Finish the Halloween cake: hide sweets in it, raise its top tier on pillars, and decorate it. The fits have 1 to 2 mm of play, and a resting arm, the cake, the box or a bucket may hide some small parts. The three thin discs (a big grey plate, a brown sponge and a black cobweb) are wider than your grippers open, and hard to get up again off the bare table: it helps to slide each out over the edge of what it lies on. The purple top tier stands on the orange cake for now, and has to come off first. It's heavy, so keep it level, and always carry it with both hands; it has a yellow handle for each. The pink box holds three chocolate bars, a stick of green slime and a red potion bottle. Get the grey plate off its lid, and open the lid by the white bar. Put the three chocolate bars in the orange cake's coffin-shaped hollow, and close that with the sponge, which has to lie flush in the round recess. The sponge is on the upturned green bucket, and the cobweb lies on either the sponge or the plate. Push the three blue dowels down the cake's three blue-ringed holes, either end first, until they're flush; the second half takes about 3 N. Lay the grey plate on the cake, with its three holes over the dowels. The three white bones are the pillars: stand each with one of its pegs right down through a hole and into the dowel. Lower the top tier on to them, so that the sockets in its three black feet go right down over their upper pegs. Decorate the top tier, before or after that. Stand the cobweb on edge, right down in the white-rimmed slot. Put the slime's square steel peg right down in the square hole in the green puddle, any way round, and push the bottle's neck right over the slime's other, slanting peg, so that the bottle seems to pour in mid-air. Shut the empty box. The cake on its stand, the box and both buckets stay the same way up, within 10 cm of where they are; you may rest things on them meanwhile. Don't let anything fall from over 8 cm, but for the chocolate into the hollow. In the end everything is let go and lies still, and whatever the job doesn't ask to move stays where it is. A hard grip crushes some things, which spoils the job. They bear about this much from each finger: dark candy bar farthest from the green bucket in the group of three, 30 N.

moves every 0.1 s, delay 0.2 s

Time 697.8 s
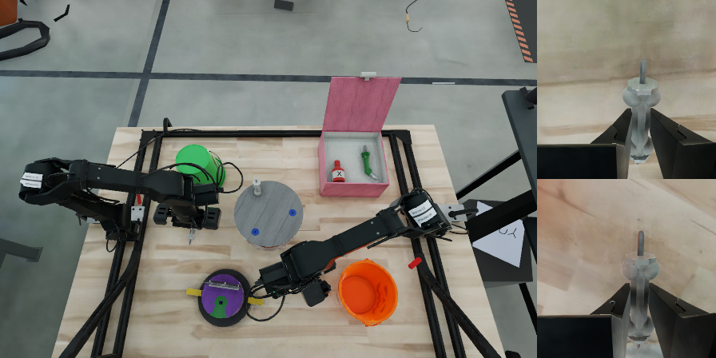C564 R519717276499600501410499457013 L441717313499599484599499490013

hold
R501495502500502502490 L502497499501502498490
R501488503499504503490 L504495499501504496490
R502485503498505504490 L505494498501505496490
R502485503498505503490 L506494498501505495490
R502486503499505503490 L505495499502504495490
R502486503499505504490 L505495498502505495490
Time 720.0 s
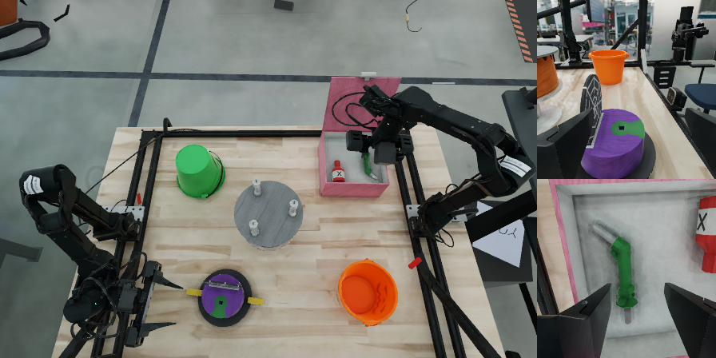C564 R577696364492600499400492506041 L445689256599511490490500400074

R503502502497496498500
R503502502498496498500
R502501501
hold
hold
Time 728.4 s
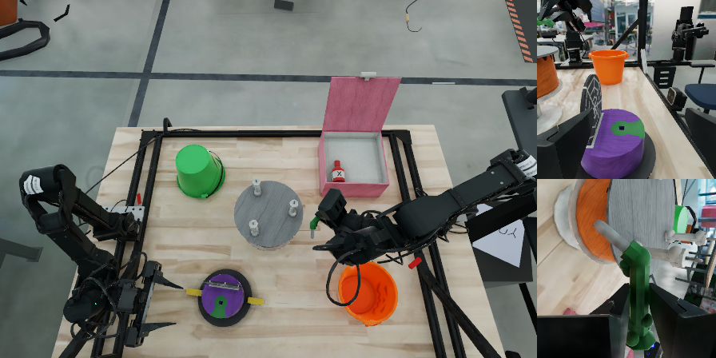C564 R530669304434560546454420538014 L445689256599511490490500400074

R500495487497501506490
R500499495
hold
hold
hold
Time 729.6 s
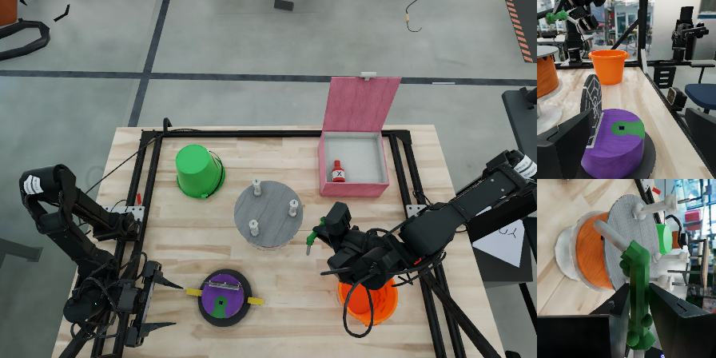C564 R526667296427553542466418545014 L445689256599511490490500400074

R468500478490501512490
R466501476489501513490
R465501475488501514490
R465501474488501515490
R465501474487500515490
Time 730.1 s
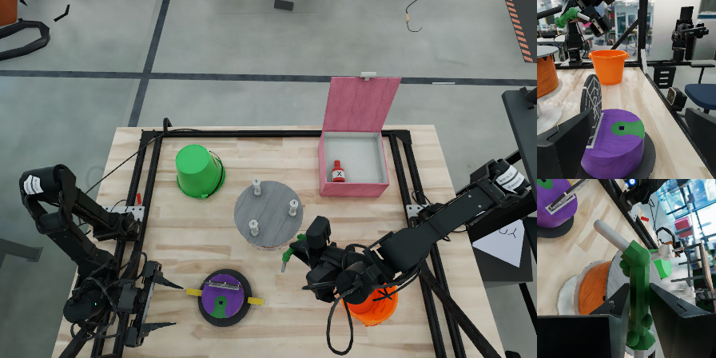C564 R510668285417544535483421559014 L445689256599511490490500400074

R465502474487500515490
R467502475486500516490
R470502477486500516490
R473503478486500515490
R476503480487500514490
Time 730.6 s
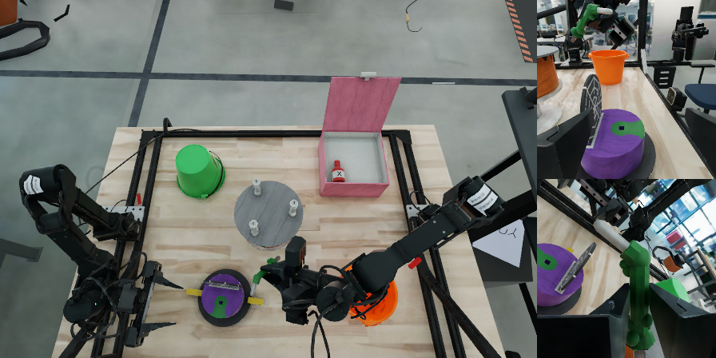C564 R494670273408527527503435576014 L445689256599511490490500400074

R479504482488499514490
R482504485488499513490
R485504487489499512490
R488503489490499510490
R491503491492499509490
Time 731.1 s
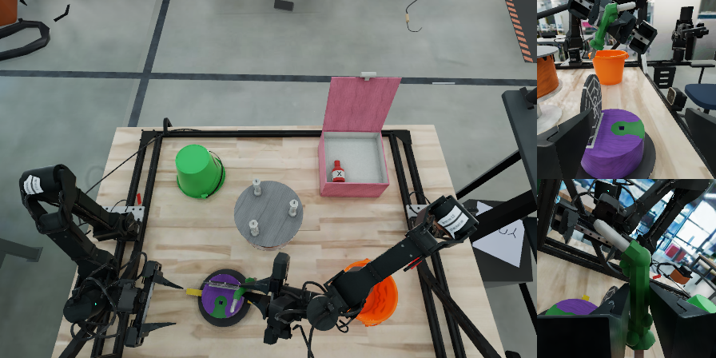C564 R484674264403511523515454588014 L445689256599511490490500400074

R493502493493500507490
R495502496495500505490
R498501497497500503490
R499500498
R500500500
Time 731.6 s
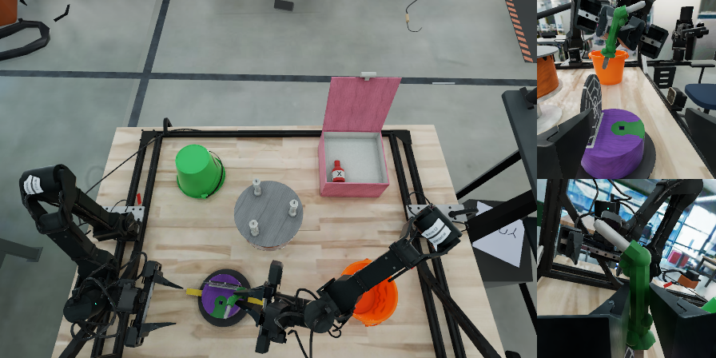C564 R481675261402502521519465592014 L445689256599511490490500400074

hold
hold
hold
hold
R495503499498499502490
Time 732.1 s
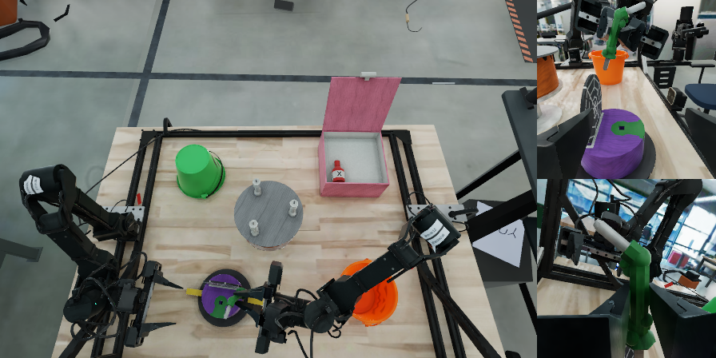C564 R481676261402502521519465592014 L445689256599511490490500400074

R490507499495498504490
R488509500494498504490
R489509499494498504490
R489510498494498504490
R489509499494498504490
R490509499494498504490
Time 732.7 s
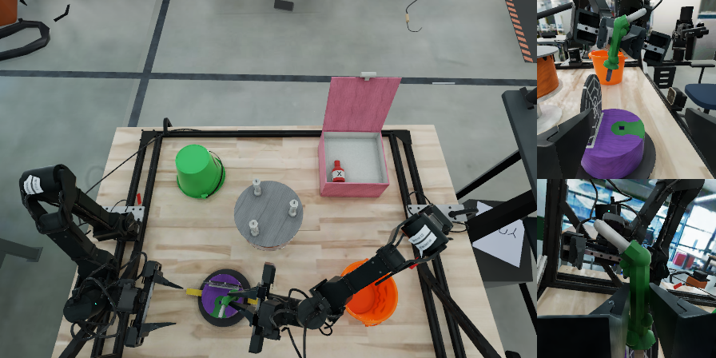C564 R476680261402498519519476595014 L445689256599511490490500400074

R492509499495498504490
R492509499495499503490
R493508499496499502490
R493506499496499502490
R495506500497499502490
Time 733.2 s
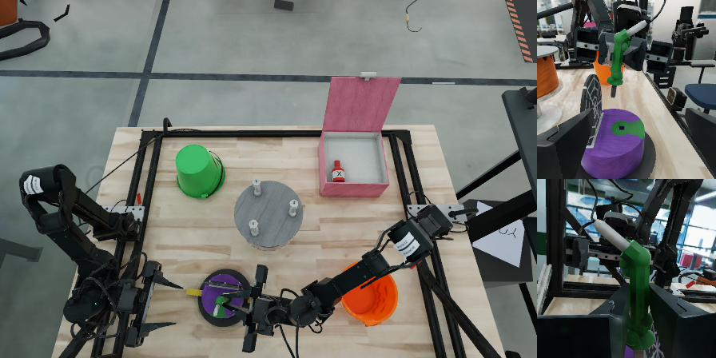C564 R471685261402494517518485597014 L445689256599511490490500400074

R496504499497498502490
R496505500497499502490
R496506500497499502490
R496505500
R497504500498499501490
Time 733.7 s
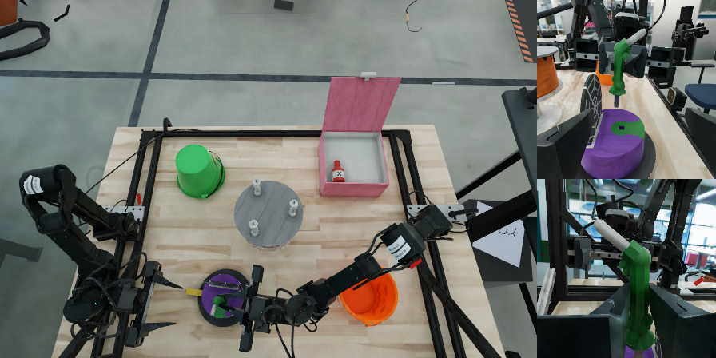C564 R469687260402491516516491598014 L445689256599511490490500400074

R497503499498499501490
R497505500498499501490
R497505501498500501490
R497504500498499501490
R497503499497499501490
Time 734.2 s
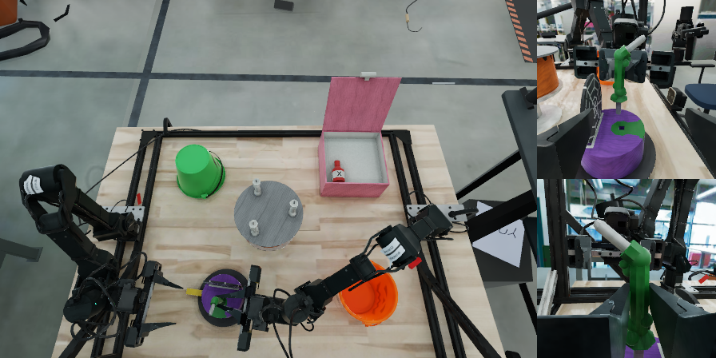C564 R468689261402490515515495599014 L445689256599511490490500400074

R497504500498499501490
R497504499498499502490
R497504500
R497504500498500501490
R498502500
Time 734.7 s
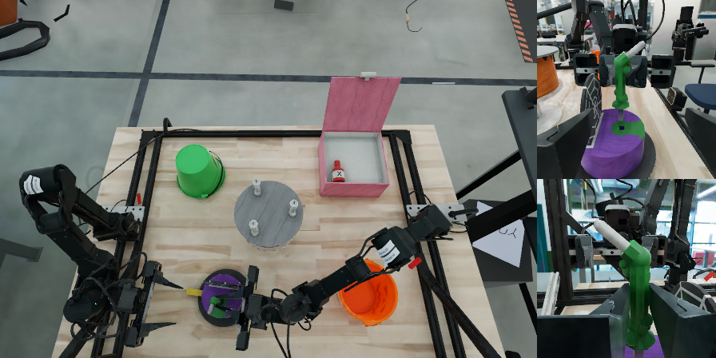C564 R466691260402488514514499599014 L445689256599511490490500400074

hold
hold
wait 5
R501504500
R501506501
R501507501
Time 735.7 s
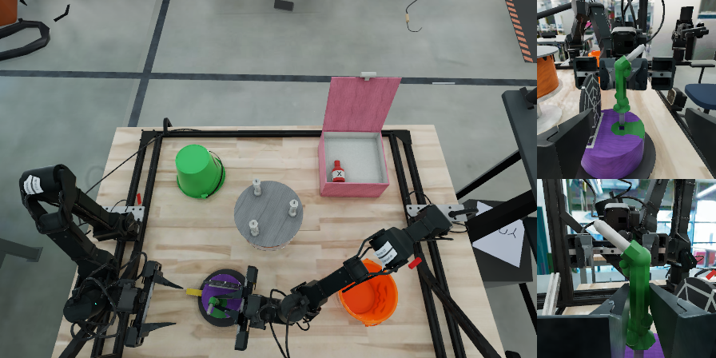C564 R466692260402488514514500599014 L445689256599511490490500400074

R501508500
R501507499
R500507500
R500504500
R500504500
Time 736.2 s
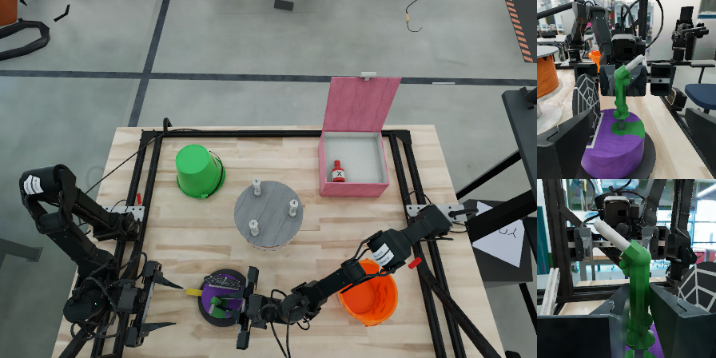C564 R466696260402488514514500599014 L445689256599511490490500400074

R500504500
R500505500
R500505500
R500505500
R500504500
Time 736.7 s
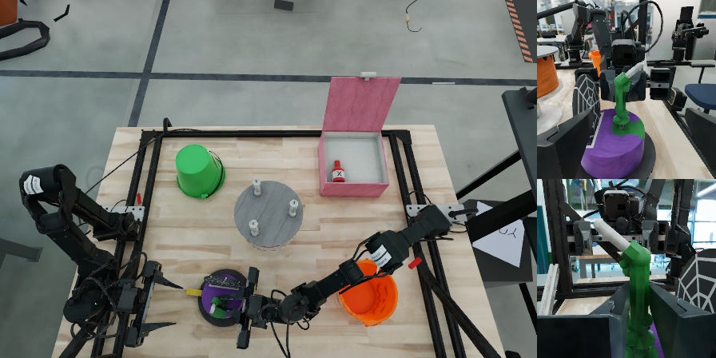C564 R466698260402488514514500599014 L445689256599511490490500400074

R500505500
R500505499
R500504499
R500504499
R500505500
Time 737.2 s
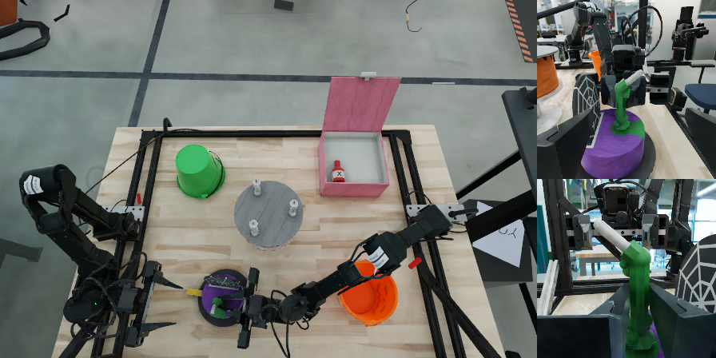C564 R466701260402488514514500599014 L445689256599511490490500400074

R500505500
R500504500
hold
hold
hold
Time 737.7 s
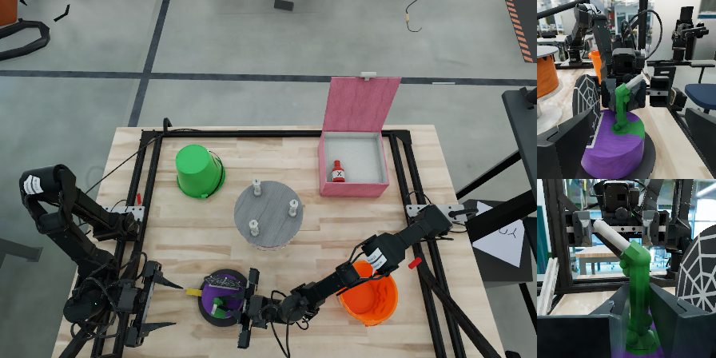C564 R466702260402487514514500599014 L445689256599511490490500400074

hold
hold
R500501500500500501514
R500500500499500501507
R500501500500500500505
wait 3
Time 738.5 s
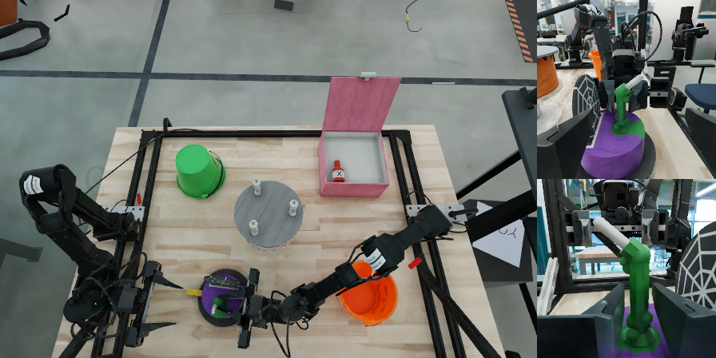C564 R466702260402487514514500599021 L445689256599511490490500400074

hold
R506500500500501499500
R512500499499501498500
R510500498
R508500498499502493500
R508499499498504487500
R509498500496506483500
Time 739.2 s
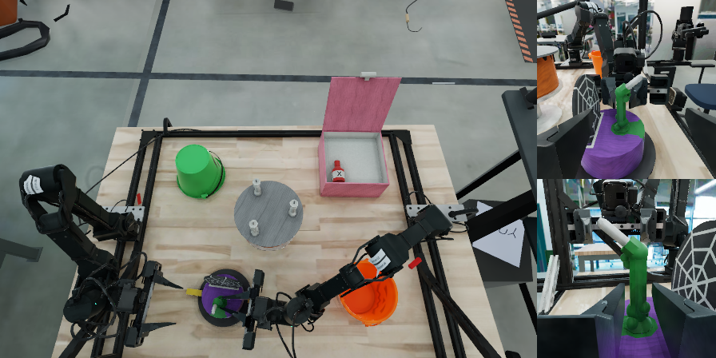C564 R470702260402491515515500599021 L445689256599511490490500400074

R509498500496505483500
R507493500497503484500
R506490500497502483500
R504486499497501488500
R503484499498500493500
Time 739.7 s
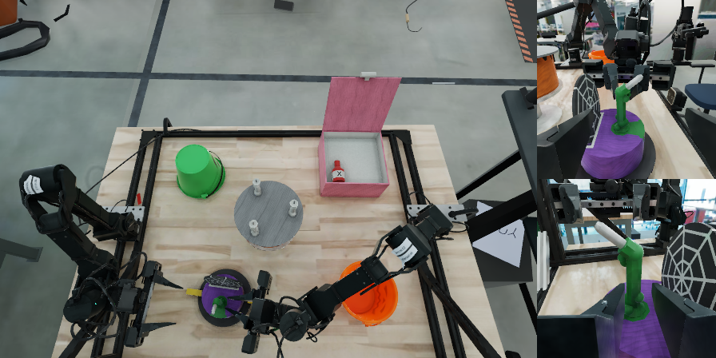C564 R474699259405521523523500597021 L445689256599511490490500400074

R502486500499499495500
R502485499499499496500
R502487499499500496500
R501493499
R501498500
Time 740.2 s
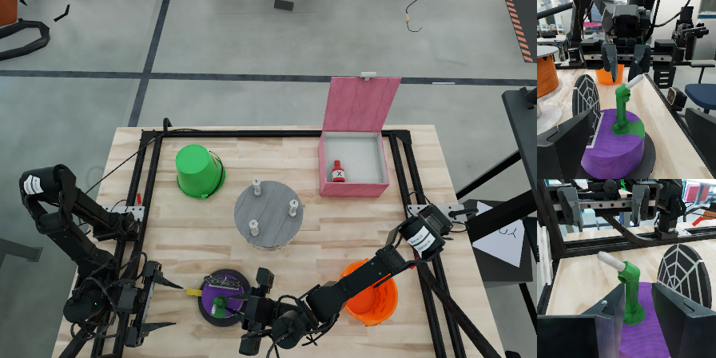C564 R475692259407531522523500597021 L445689256599511490490500400074

hold
hold
hold
R501498500501499499500
R504493501504497497500
R508484503509495495500
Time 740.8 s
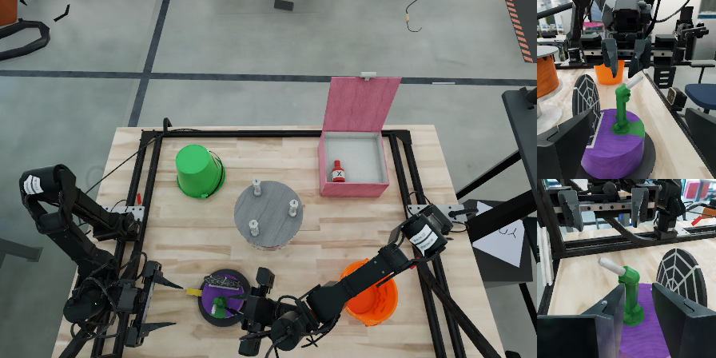C564 R475691259408532522523500597021 L445689256599511490490500400074

R513476506514492493500
R519472508518490491500
R525469512520488489500
R531467515523486487500
R537466517524483486500
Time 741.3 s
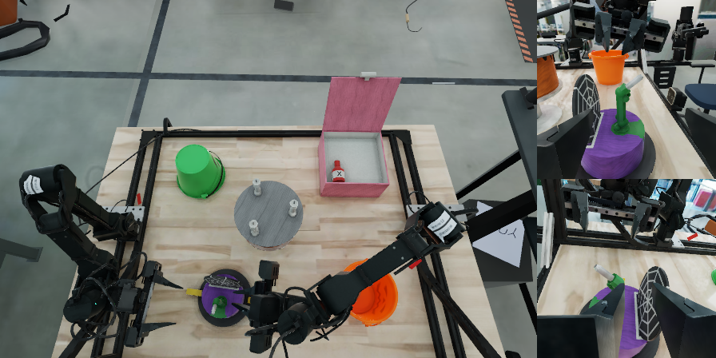C564 R483679263410540518507474596021 L445689256599511490490500400074

R544466520525482486500
R549470522526481487500
R553474524525480487500
R556478525524479487500
R557481525522480488500
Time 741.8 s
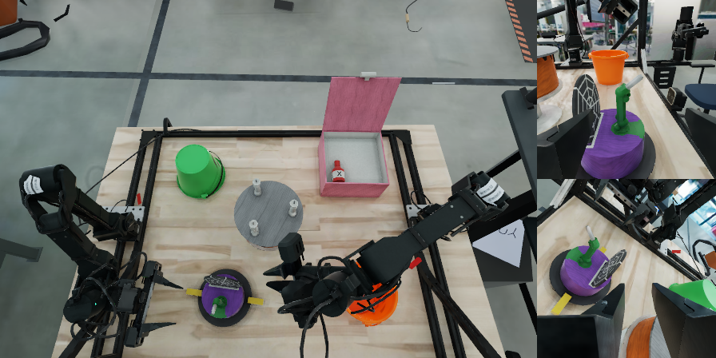C564 R504661272417555510468439573021 L445689256599511490490500400074

R556486524520480489500
R552490523517482490500
R547494521514484491500
R539496516511486493500
R529498512508490495500
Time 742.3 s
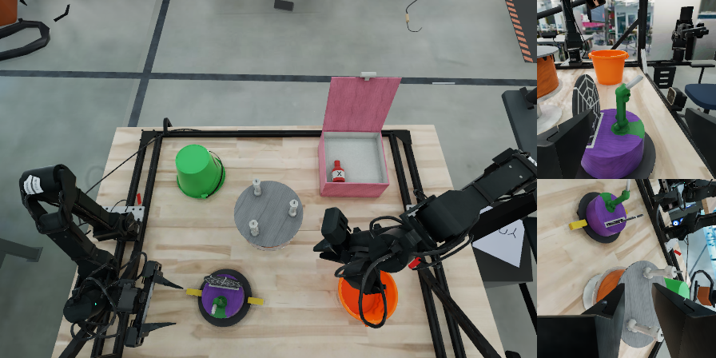C564 R530653284426568503438430535021 L445689256599511490490500400074

R517499507505494497500
R507499503502498499500
hold
hold
hold
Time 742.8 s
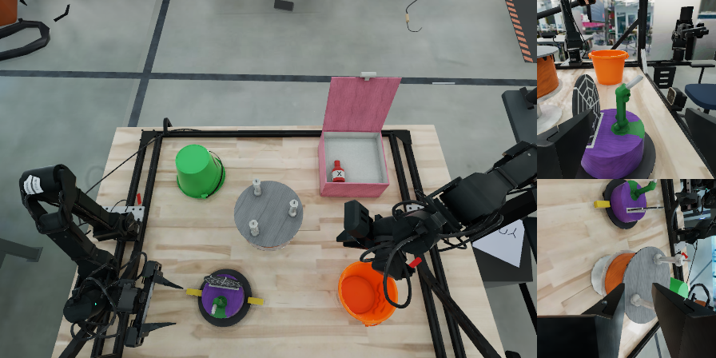C564 R538653287430571502431431523021 L445689256599511490490500400074

hold
R499502503501500499500
R496507509503500497500
R492514519506500493500
R490522529509499489500
R491527538510499486500
R493532546510498483500
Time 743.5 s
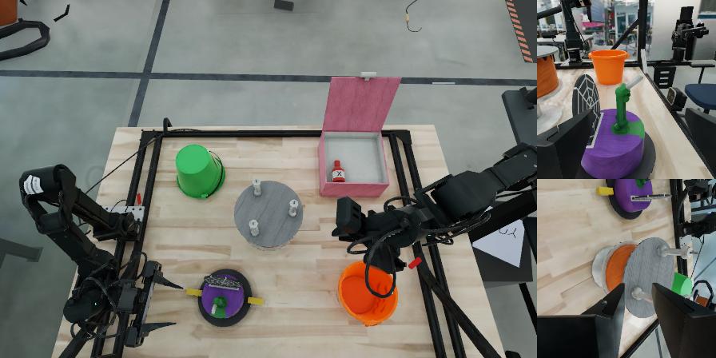C564 R536658294436576508426436519021 L445689256599511490490500400074

R497535552508498480500
R501537557506498478500
R507537557502497478500
R514536557498497479500
R519534555494497480500
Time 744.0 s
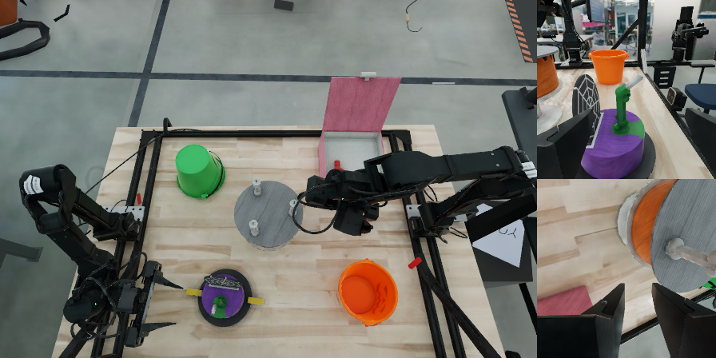C564 R535675321465592516407464510021 L445689256599511490490500400074

R523531551491497482500
R525528544489497486500
R526524538488498489500
R524519531488499492500
R521514523490499495500
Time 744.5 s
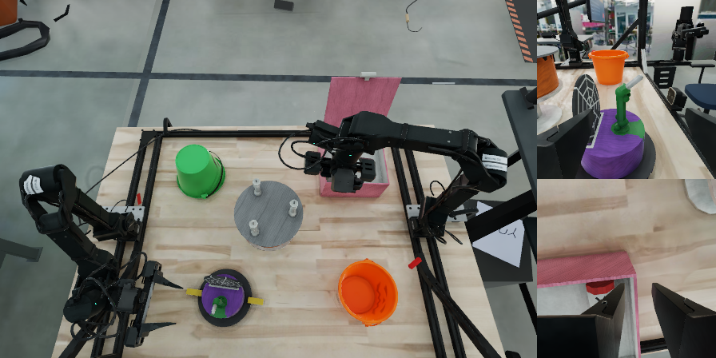C564 R546691345492600500401492509021 L445689256599511490490500400074

R515510516492499497500
R509506509495500498500
R504503504
hold
hold
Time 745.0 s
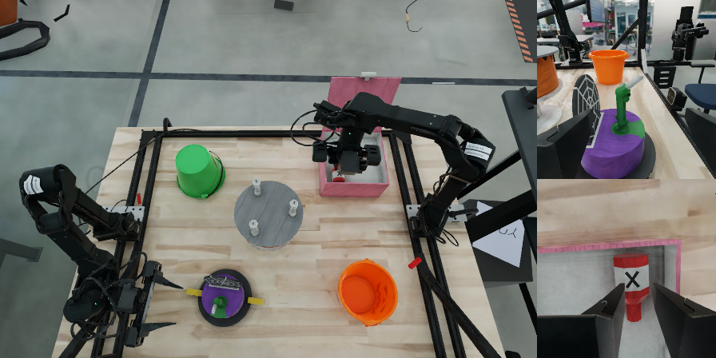C564 R553695353498599488400499509021 L445689256599511490490500400074

hold
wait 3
R499500500500500501540
R500500500500500500540
R500500500500500500530
R500499500500500500510
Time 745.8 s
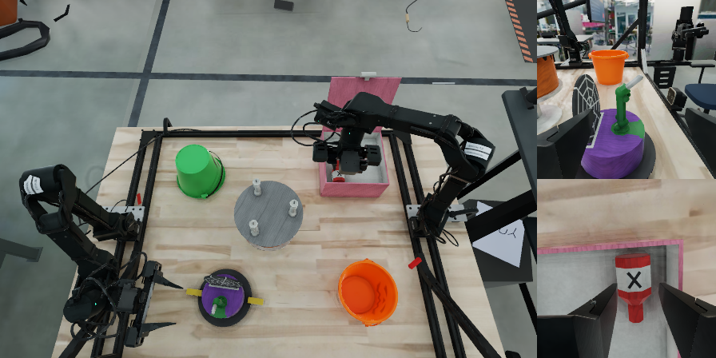C564 R553696353498599488400499509052 L445689256599511490490500400074

hold
hold
hold
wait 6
R500506500500498500486
R501512500500497500486
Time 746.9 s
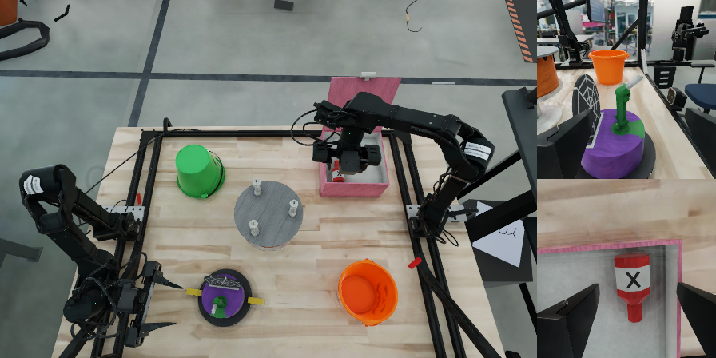C564 R553696353498599488400499509062 L445689256599511490490500400074

R502516499500496500491
R502516500500497500500
R502514500500497500500
R501513500
R501514500
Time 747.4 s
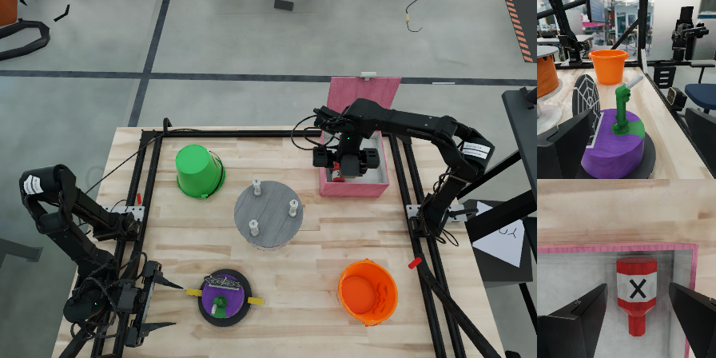C564 R553702352499599487400499503049 L445689256599511490490500400074

R500514500
R500514499
R501509499500500499460
R501504500500500499460
R500501500500500500464
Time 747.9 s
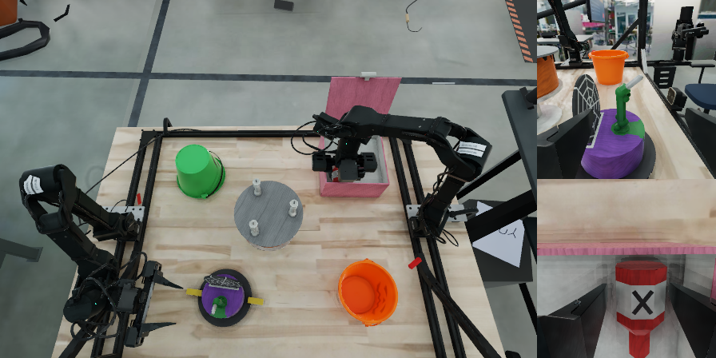C564 R553708352498599488400499502036 L445689256599511490490500400074

R500501500500500500465
R500501500500500500465
R501501500500500500465
R501495500
R501489499
R499484500
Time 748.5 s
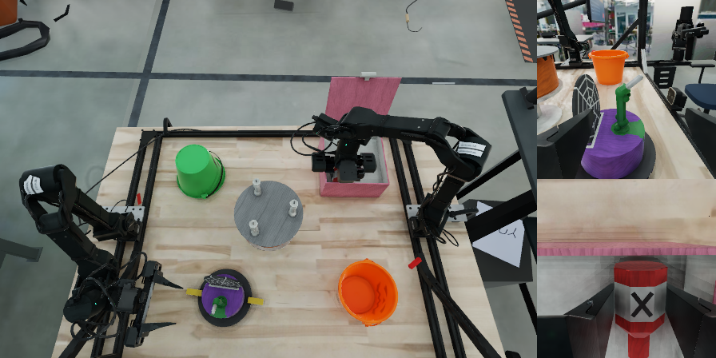C564 R553708352499599488400499502036 L445689256599511490490500400074

R499483501
R499486501
R500487501
R500486500
R500484500
